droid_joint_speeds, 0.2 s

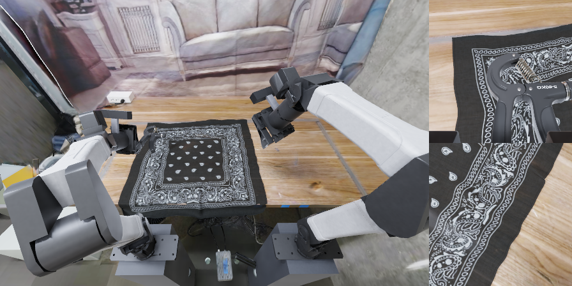R joints 18 78 77 -63 -4 -11, 266 -160 186, 40 20 -89, 49 -87 2, 51. L joints 26 70 44 -16 28 22, 317 333 120, 80 -13 -58, -15 -99 1, 16. Camera -144 25 618, 69 1 -72, 0 -100 -2

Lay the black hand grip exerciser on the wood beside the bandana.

[0.00, 0.00, -0.01, 0.01, 0.00, -0.01, 0.31, 0.73, 0.51, 0.19, 0.29, -0.03, -0.02, 1.00]
